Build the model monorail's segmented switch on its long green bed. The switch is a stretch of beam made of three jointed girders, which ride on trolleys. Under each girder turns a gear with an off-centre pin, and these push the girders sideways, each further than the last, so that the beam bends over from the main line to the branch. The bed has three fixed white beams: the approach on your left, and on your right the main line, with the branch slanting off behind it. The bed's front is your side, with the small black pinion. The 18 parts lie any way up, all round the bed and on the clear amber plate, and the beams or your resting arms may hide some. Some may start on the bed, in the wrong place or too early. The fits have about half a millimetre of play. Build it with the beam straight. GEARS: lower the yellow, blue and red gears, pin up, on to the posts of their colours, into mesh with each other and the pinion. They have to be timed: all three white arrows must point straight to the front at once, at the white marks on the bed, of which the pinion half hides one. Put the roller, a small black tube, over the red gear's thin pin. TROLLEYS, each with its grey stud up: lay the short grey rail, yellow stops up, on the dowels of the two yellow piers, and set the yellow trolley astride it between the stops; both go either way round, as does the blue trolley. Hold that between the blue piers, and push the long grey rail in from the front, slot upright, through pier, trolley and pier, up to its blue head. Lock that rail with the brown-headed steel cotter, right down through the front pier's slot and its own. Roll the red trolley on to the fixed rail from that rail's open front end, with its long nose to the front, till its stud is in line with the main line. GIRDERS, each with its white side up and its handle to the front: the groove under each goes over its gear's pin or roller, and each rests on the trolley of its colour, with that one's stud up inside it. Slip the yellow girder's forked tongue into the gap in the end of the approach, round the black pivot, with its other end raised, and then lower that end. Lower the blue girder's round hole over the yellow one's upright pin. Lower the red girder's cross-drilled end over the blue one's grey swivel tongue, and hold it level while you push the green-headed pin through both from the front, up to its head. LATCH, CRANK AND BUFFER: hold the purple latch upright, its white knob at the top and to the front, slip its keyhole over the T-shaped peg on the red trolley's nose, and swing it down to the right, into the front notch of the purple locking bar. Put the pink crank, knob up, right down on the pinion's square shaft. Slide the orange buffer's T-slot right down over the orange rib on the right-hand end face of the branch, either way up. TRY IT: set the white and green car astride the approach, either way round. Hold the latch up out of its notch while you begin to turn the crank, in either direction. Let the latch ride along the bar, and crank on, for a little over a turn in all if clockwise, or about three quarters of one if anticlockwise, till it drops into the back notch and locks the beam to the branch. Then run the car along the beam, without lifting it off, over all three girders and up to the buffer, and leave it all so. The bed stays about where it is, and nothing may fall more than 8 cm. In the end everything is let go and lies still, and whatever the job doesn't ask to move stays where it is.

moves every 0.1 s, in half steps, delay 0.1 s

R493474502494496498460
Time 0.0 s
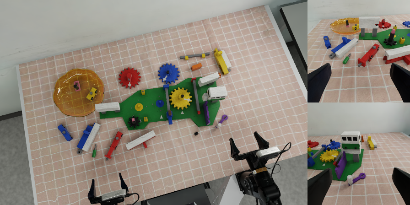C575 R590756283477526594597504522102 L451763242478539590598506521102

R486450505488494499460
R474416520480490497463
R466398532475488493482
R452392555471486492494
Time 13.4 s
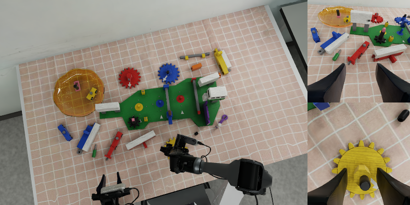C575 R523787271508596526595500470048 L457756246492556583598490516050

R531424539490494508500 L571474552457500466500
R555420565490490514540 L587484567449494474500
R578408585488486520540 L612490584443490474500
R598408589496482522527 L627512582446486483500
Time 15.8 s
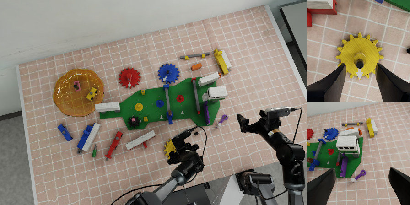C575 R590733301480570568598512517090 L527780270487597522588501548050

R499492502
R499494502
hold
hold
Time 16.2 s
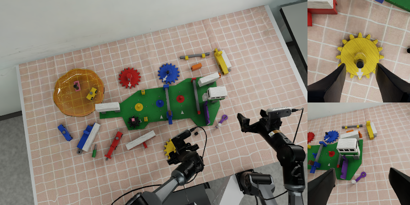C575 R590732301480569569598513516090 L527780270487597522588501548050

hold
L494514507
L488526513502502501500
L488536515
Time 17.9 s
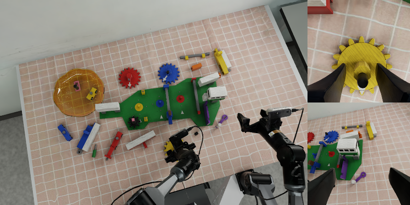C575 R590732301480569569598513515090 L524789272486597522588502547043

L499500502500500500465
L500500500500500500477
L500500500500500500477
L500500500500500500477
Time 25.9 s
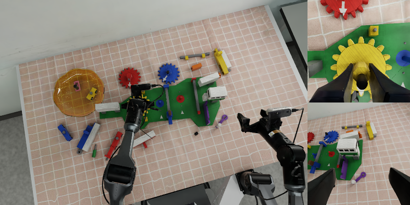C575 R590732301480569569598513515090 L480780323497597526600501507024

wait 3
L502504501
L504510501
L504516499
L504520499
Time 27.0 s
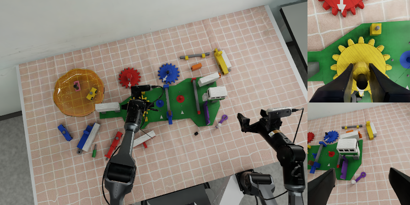C575 R590732301480569569598513515090 L480784323497597525600501507024

L500514500
L502514501
L502514501
L502510501
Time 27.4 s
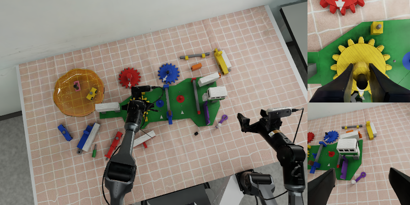C575 R590732301480569569598513515090 L480786323497597525600501507024

L500506500
L500506500
L500506500
L502506501
L502506501
L500506500
L500506500
L500506500
L500506500
L500504500
L500502500
L500502500500500500518
L500502500500500500518
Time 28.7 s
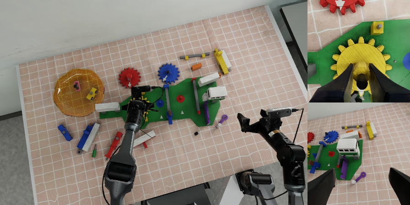C575 R590732301480569569598513515090 L480786323498597526600501508025

L500502500500500500514
hold
hold
hold
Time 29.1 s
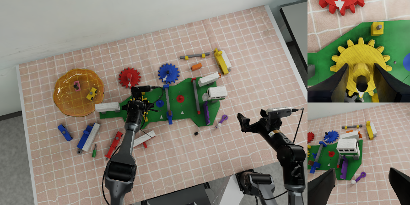C575 R590732301480569569598513515090 L480787323498597526600500508040

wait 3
L498474491
L500448485
L500410492502500499500
L503380505505502495500
L490404561526504497509
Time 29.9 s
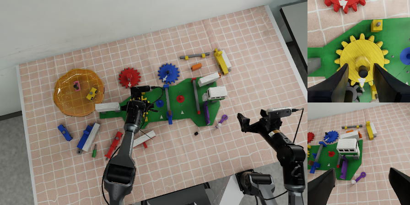C575 R590732301480569569598513515090 L480778322497597525600501508040

L477442608544506499509
L460474634553506502500
L453492643557508505500
L452492630554508506500
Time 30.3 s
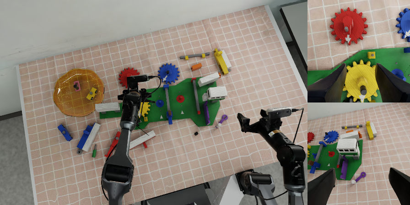C575 R590732301480569569598513515090 L477772337499590544600498506049

L456484618554508508500
L465498590544506508500
L474512565535506507500
L486524538523504506500
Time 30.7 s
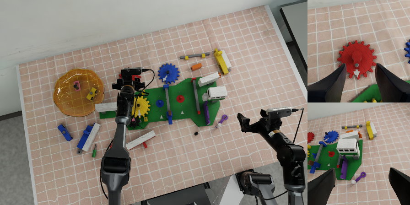C575 R590732301480569569598513515090 L469774355498575566600500503049

L491532518515504504500
L495520509508502502500
L498506508506502500500
L498494508
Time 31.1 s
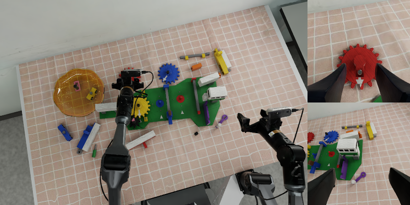C575 R590732301480569569598513515090 L469780356498572569600501502049

L496490507
L497492505
L499492504
L499492504
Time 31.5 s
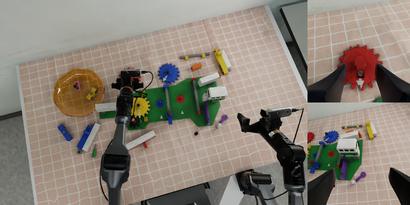C575 R590732301480569569598513515090 L468780357498571570600501501049

L499492502
L499494502
L499494502
L500494500
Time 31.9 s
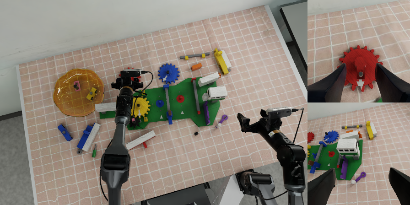C575 R590732301480569569598513515090 L468779357498571570600501501049

L500496500
L500496500
L500496500
hold
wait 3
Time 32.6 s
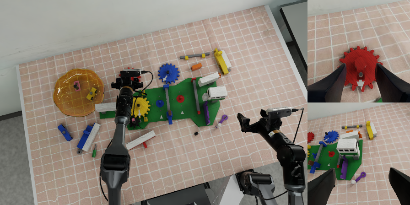C575 R590732301480569569598513515090 L468779357499571571600501501049

hold
L499510512
L498522522
L496530530
L496540530
L496538524
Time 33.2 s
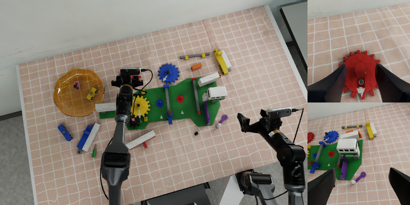C575 R590732301480569569598513515090 L468780361499569572600501501049

L497532518
L499526512
L500520508
L499518502
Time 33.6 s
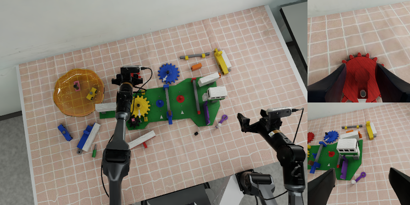C575 R590732301480569569598513515090 L468784364499569572600501501049

L500514500
L501514498
L501514498
L499514498
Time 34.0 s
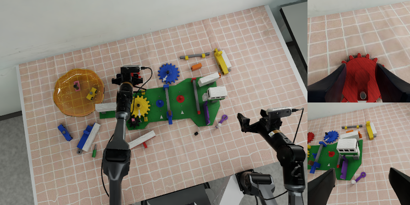C575 R590732301480569569598513515090 L468784365499570572600501501049

L501512498
L500506500499498502460
L500502500500498500460
L500500500502500501466
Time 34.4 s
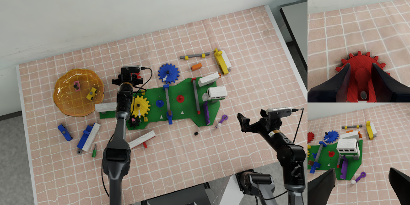C575 R590732301480569569598513515090 L467786364498571571600501502024

L502498501502500501477
L502500501501500502477
L502500501500500500477
hold
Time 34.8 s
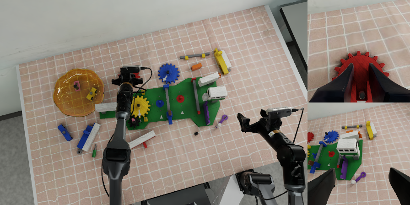C575 R590732301480569569598513515090 L467786364498571571600501502024

hold
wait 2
L500474500
L500450500
L535430493498502499490
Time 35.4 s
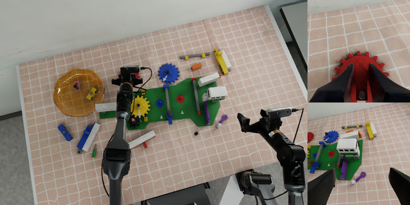C575 R590732301480569569598513515090 L467786364498571570600501502024

L572410488497504497490
L613406479495504497490
L641414470495504497490
L651432456492500498490
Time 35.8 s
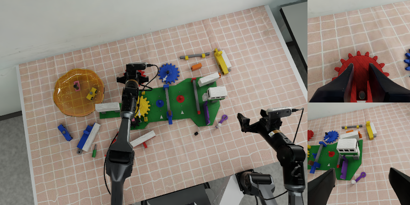C575 R590732301480569569598513515090 L478776362499574567600500500024

L647444447494496498490
L639454438496492501490
L634460435500490500490
L624468434504488501490
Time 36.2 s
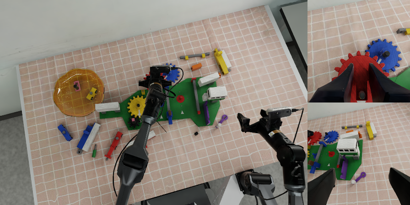C575 R590732301480569569598513515090 L506770352498577563600501501024

L615474434508488500490
L598486435510488501490
L585494440510488501490
L565502451510490501490
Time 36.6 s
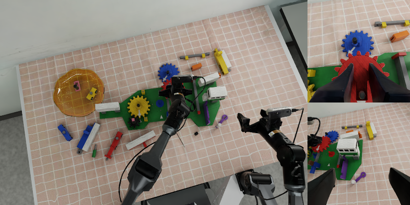C575 R590732301480569569598513515090 L523769343495575566600502505024

L550508460512492501490
L527514476510494501490
L513516491509496498490
L504504501507498498490
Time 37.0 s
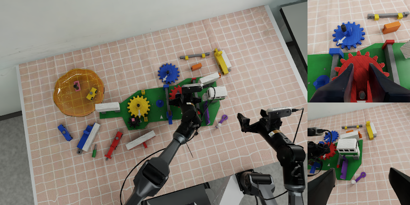C575 R590732301480569569598513515090 L531774336492572569600503509024

L501494502
L501490502
L502490501
L500490500
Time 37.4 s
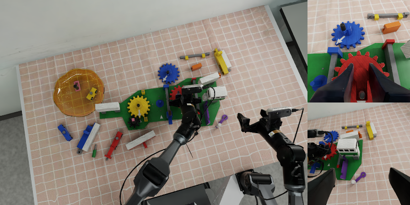C575 R590732301480569569598513515090 L531775336492571569600502510024

L500490500
L502492501
L502490501
L502492499
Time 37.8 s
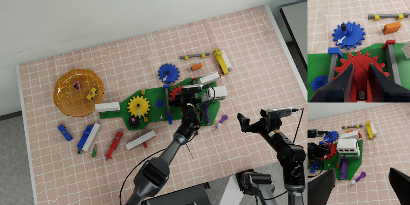C575 R590732301480569569598513515090 L531775336491571570599502510024

L502492499
L502494499
hold
hold
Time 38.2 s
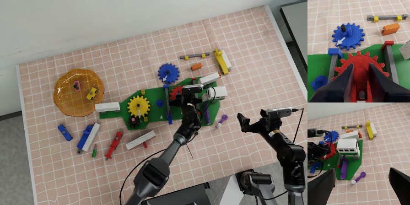C575 R590732301480569569598513515090 L531773336492571570600502510024

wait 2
L500504500
L499506502
L500508500
L500510500
L500514500
L500514500
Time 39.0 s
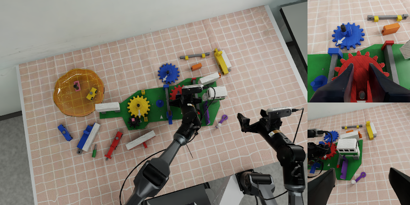C575 R590732301480569569598513515090 L531774336492570570599502510024

L499514502
L499514502
L500516500
L500518500
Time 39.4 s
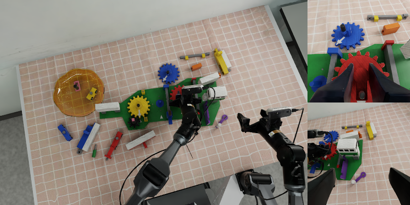C575 R590732301480569569598513515090 L531774336492570571600501510024

L500518500
L500514500
L500514500
L500516500
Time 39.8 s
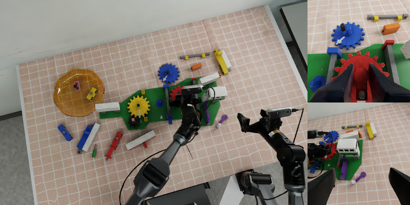C575 R590732301480569569598513515090 L531775336492570571599501510024

L500514500
L500510500
L500504500
hold
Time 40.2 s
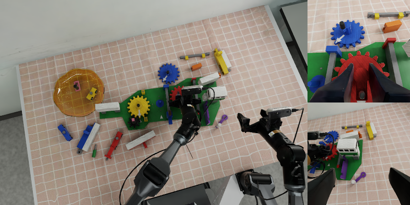C575 R590732301480569569598513515090 L531777336492571570600502510024

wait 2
L500504500
L499512502
L499516502
L498520499
L498524499
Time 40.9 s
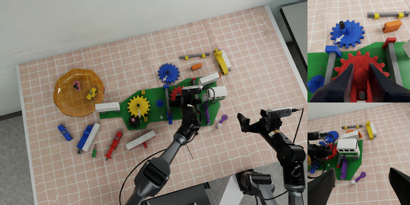C575 R590732301480569569598513515090 L531777336492570571599502510024

L500500500
L500500500
L500496500
L500496500
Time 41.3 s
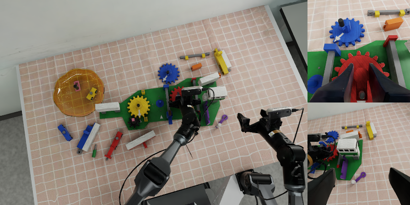C575 R590732301480569569598513515090 L531779336492570571600502509024

L498500501
L497506503
L495510503
L495516503
L495520503
L495522503
L497520503
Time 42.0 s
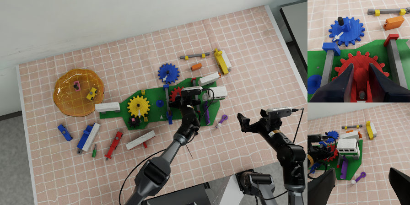C575 R590732301480569569598513515090 L531781336492570571600502510024

L497518503
L495512503
L496508501
L496504501
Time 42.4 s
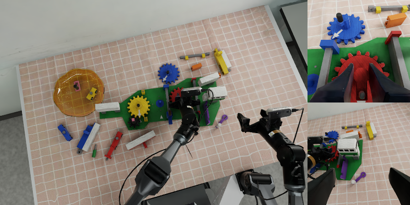C575 R590732301480569569598513515090 L531783336492571570600502510024

L495504503
L495502503
L495502503
L496502501
L498502501
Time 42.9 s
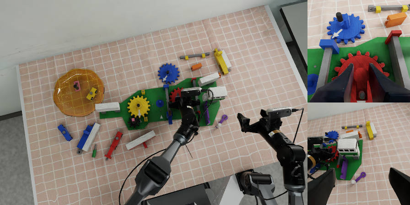C575 R590732301480569569598513515090 L531783336492570571600502510024

L498500501
L500496500
L500496500500500500518
L500496500500500500518
L500496500500500500514
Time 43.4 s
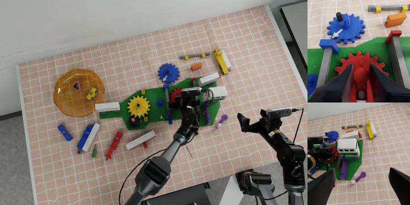C575 R590732301480569569598513515090 L531783336492570571600502510033

hold
hold
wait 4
L503480482
L504462464
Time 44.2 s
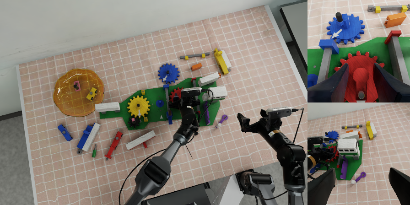C575 R590732301480569569598513515090 L531783336492570571600502509040

L499434444
L498414429498500499500
L482418414
L464428403496498499500
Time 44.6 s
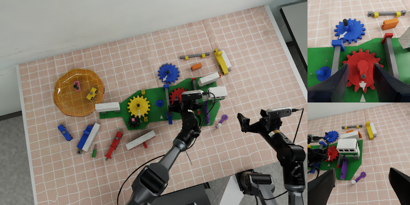C575 R590732301480569569598513515090 L530769327493570571600501509041

L452468402
L448496409
L456524426
L468536442502500501500
